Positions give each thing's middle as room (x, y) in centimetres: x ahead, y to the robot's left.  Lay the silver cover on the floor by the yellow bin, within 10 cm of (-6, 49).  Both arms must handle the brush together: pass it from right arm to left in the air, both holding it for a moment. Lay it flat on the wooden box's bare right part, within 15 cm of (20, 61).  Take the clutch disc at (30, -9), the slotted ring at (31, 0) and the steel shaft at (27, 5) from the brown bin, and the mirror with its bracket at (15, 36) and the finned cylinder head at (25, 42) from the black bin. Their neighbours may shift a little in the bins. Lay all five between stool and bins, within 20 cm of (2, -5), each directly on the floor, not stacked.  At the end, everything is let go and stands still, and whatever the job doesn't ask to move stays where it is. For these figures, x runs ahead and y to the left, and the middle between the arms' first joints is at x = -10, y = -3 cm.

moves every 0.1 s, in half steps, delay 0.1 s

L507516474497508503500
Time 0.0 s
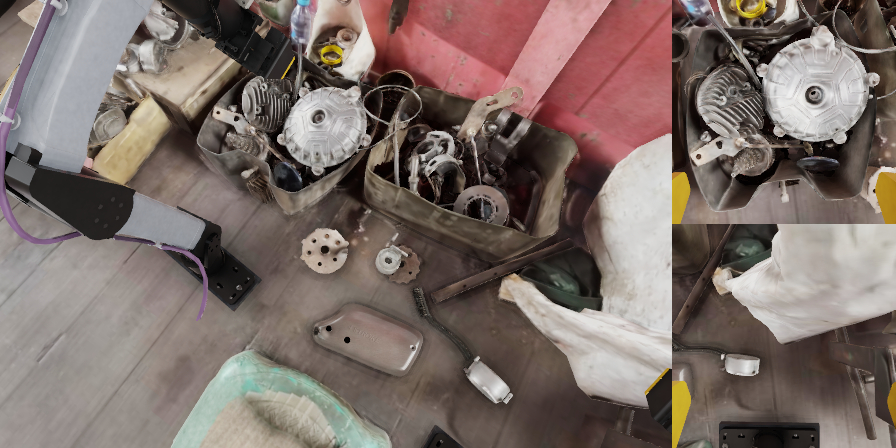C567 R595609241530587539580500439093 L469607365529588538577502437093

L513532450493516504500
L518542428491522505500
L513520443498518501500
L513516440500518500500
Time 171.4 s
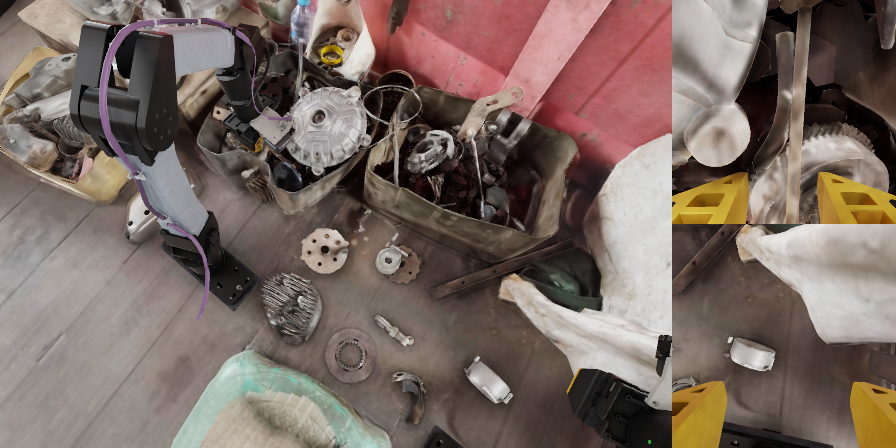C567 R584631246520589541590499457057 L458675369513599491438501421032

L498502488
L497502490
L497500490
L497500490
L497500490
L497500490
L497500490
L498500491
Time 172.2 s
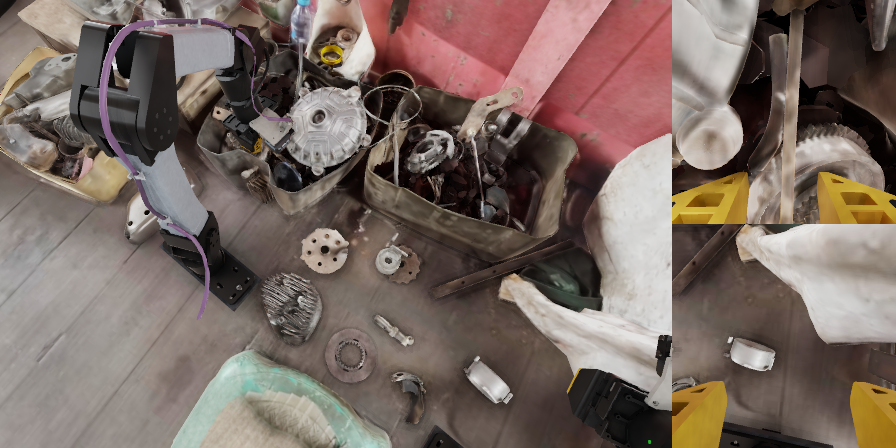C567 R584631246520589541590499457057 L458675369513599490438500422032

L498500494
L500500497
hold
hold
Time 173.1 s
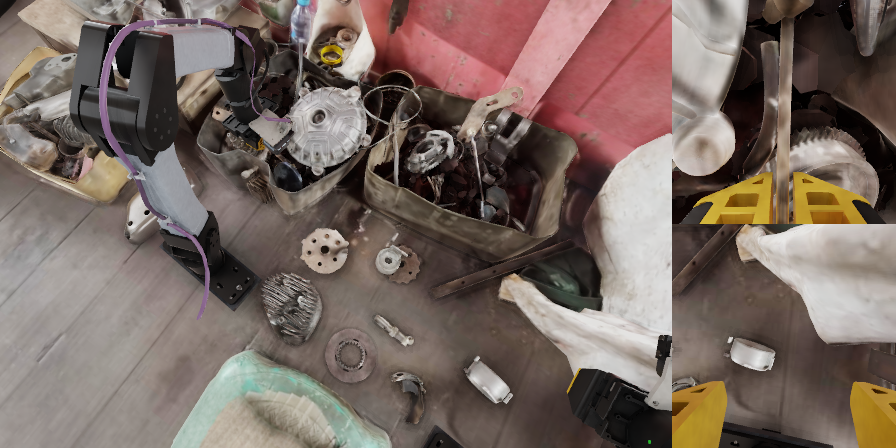C567 R584631246520589541590499457057 L458675368513598489436500423006

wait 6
L497478500
L496454498
L495432497
L495408497
L494372499
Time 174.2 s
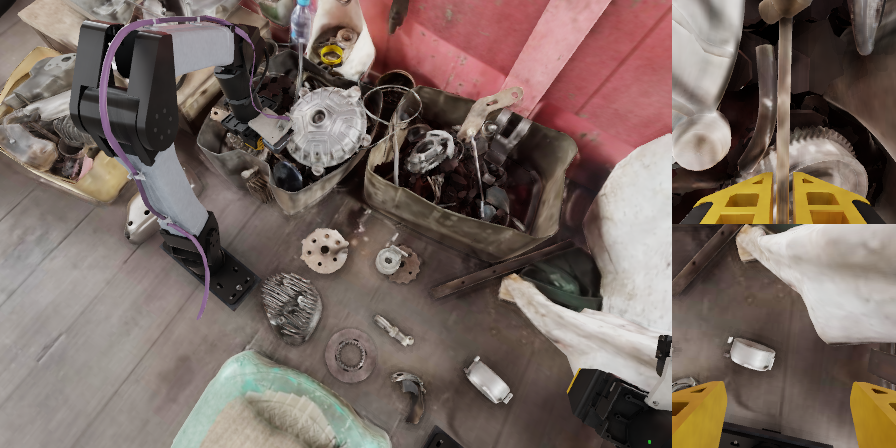C567 R584631246520589541590499457057 L458673367512598486438497422006

L493344498506502498496
L505332478506500498496
L515334452
L532380422497498497496
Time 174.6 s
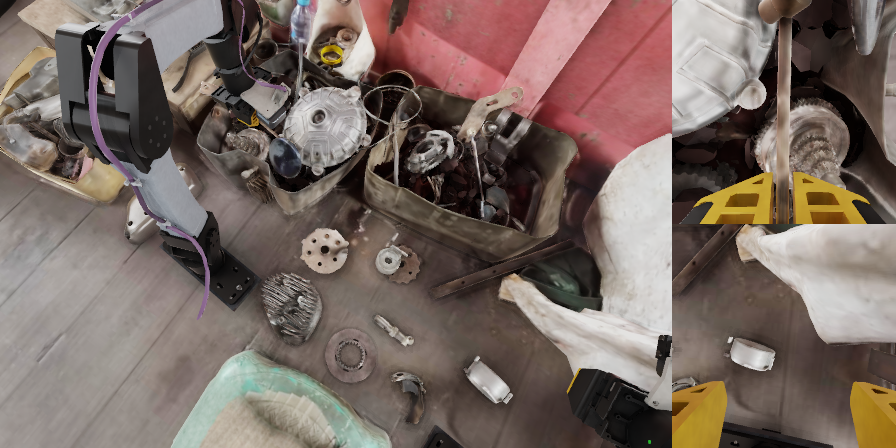C567 R584631246520589541590499457057 L458652369513599490440500420006

L548418407495498497496
L557448402496496495496
L541464427498494494496
L544474430499492493496
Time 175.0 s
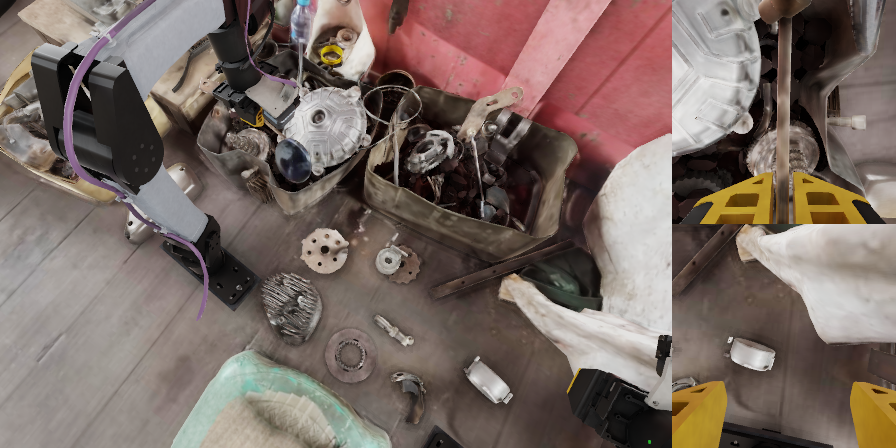C567 R584631246520589541590499457057 L465644357511599488440497420006

L551476433501490492496
L566478423501492489496
L554476443504494486496
L555476447506490485496
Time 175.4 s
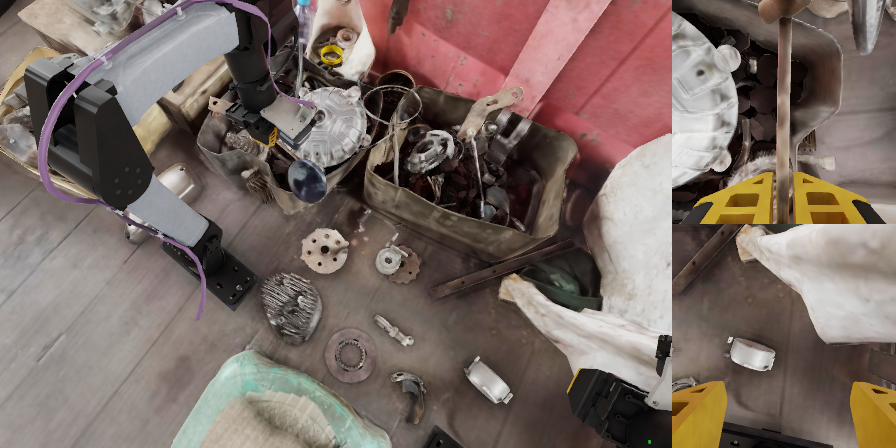C567 R584631246520589541590499457057 L470644348509599486442493419006

L561478445504490483496
L575480433506492482496
L564478452508494481496
L566478454506490479496
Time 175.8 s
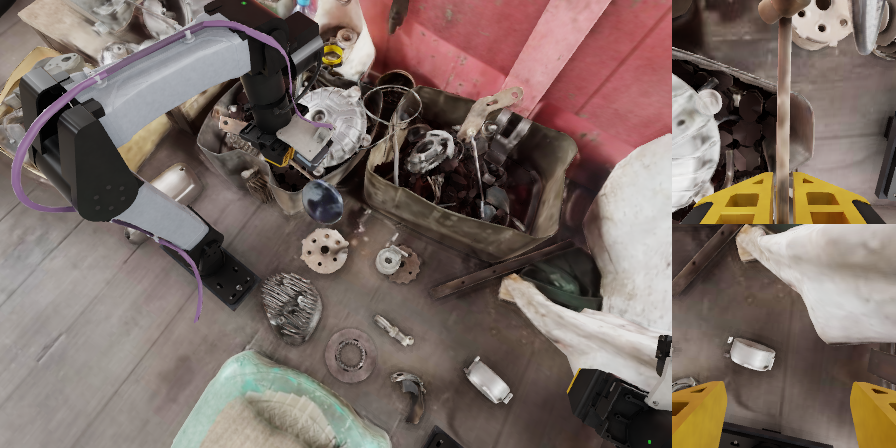C567 R584631246520589541590499457057 L478645336507599485444491418006

L572478452505488478496
L581478438507490476496
L570476453507492476496
L570476456504488476496
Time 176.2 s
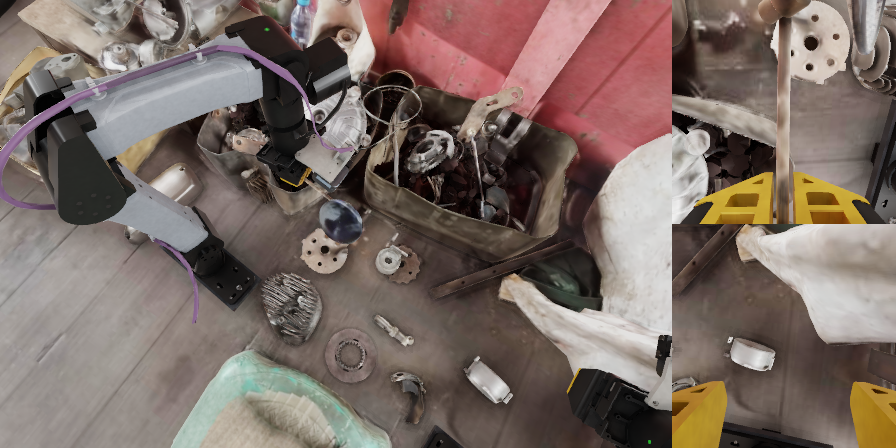C567 R584631246520589541590499457057 L485645327507599486446492416006

L574480452502488477496
L584482439502488477496
L572482452502492477496
L575486456499488480496
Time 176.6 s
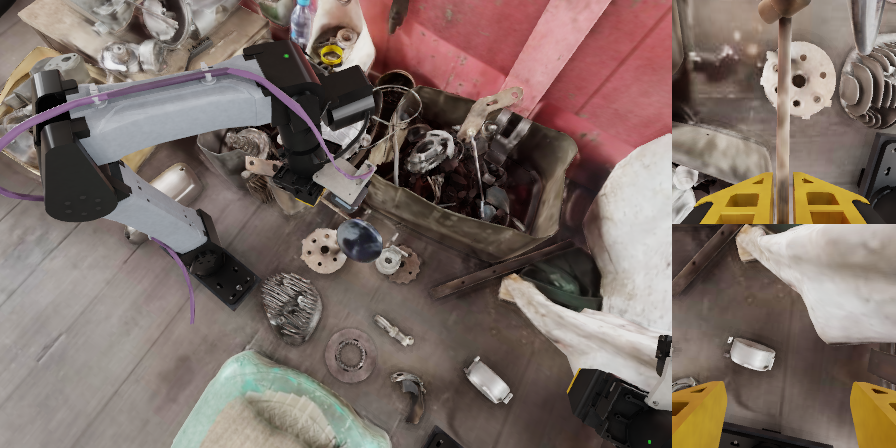C567 R584631246520589541590499457057 L491645319508599486449492414006

L581492454498486481496
L594494441496488483496
L584488454498492478496
L588484456497488477496
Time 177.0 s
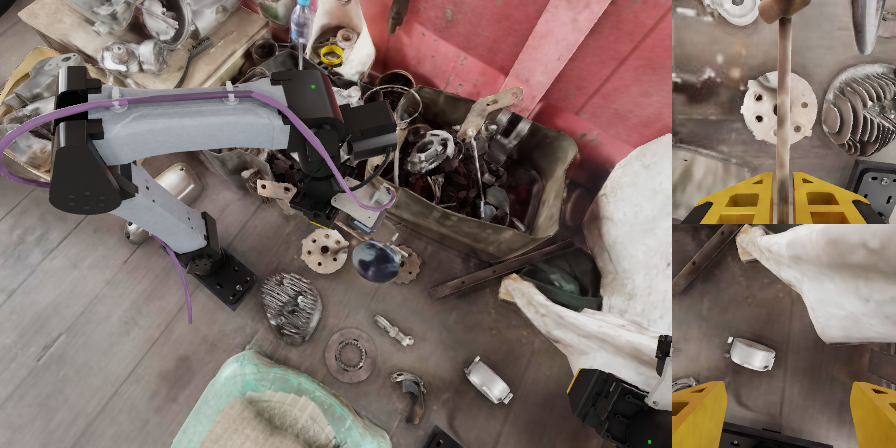C567 R584631246520589541590499457057 L497649309504599484455488412006

L598480453493486475496
L610484438491488476496
L599480450491490476496
L598480446488488476496
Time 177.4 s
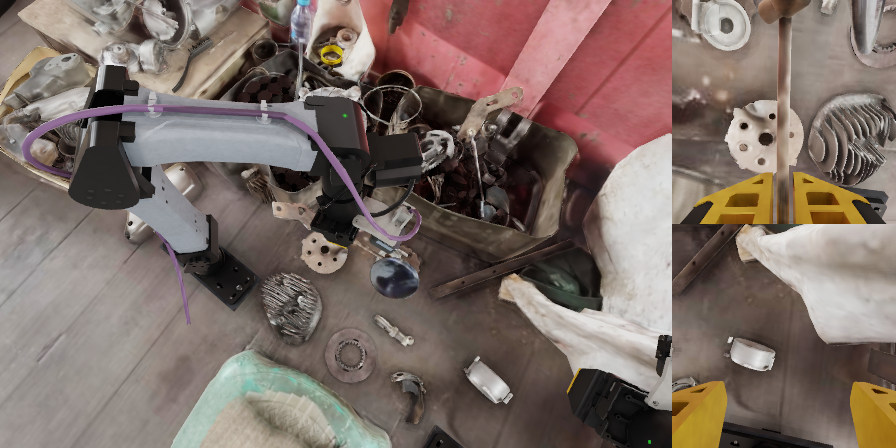C567 R584631246520589541590499457057 L504653303503599484462486409006

L601480440484486477496
L610486426479488478496
L597482436481492477496
L594486435481490477496
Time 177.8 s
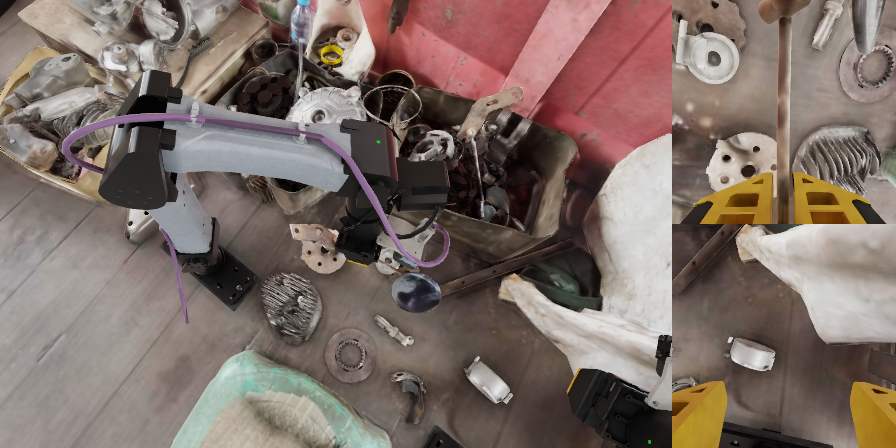C567 R584631246520589541590499457057 L512656296501598480469481407006

L598490433478488477496
L604494428478490477496
L596514434480494475496
L585522446481496474496
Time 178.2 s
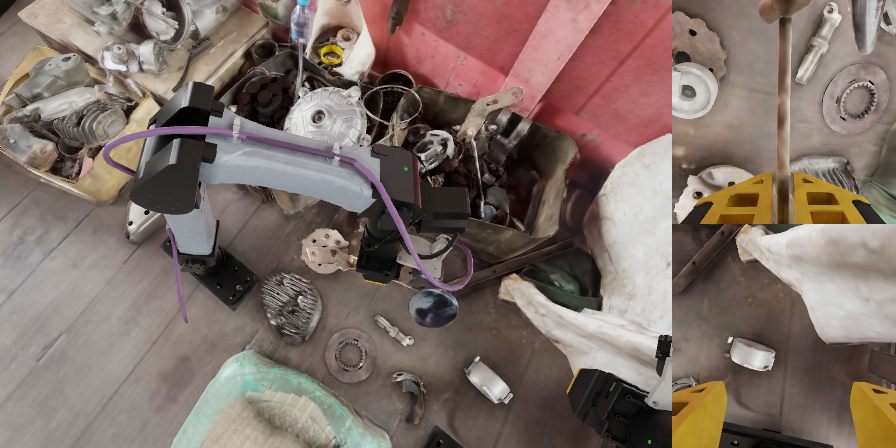C567 R584631246520589541590499457057 L518662289500597476477476406006

L572510459486498473496
L559516467487502475496
L550518472488504476496
L545518473488506476496
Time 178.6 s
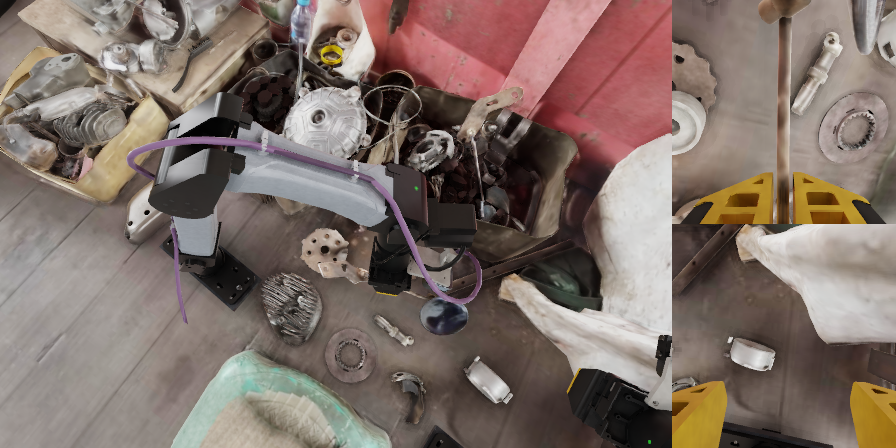C567 R584631246520589541590499457057 L521668287502597474480475405006

L547510475489506478496
L548502473490508475496
L549498475490508475496
L547498475490508475496
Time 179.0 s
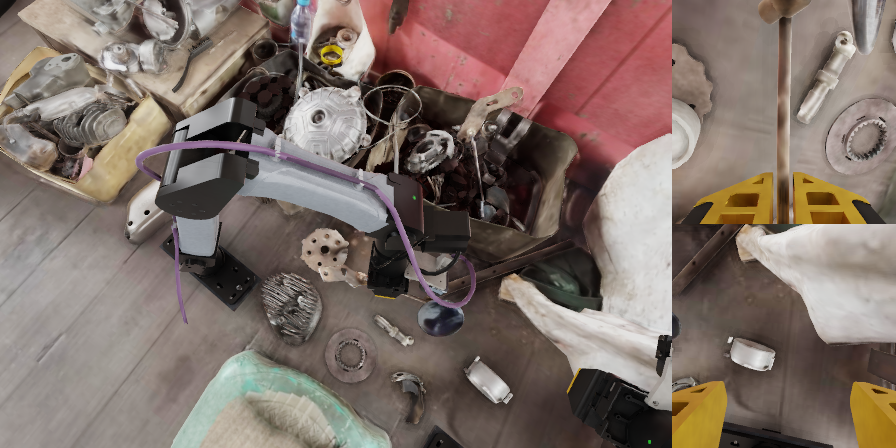C567 R584631246520589541590499457057 L521673287503596474480475405006

L544494474489508478496
L544494474489508478496
L544496474489508478496
L542498476489508478496
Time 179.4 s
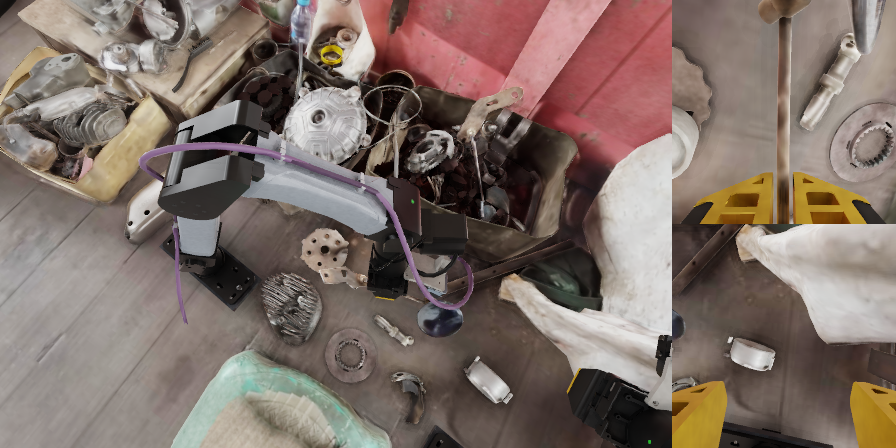C567 R584631246520589541590499457057 L522675287503596474480475405006

L542496476491508479496
L542488476491508479496
L545482476491508476496
L543480477491508476496
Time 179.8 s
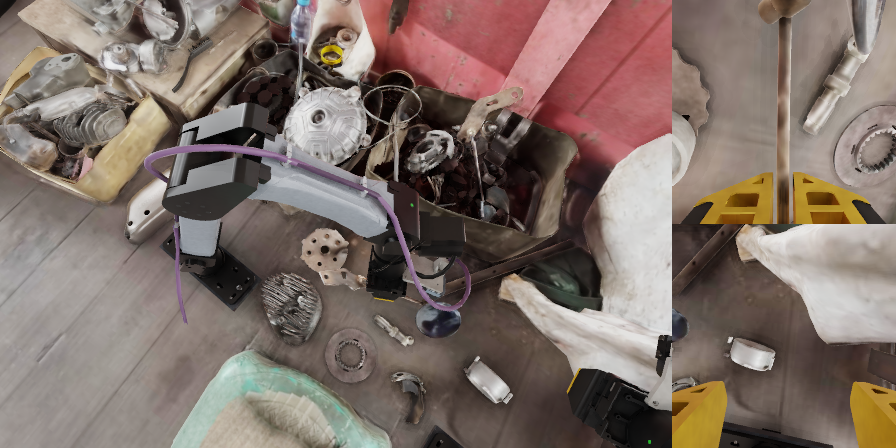C567 R584631246520589541590499457057 L522677287503596474480475405006

L542480476491508479496
L541478477491508479496
L541478477491508479496
L541478477491508479496
L541478477491508479496
L541478477491508479496
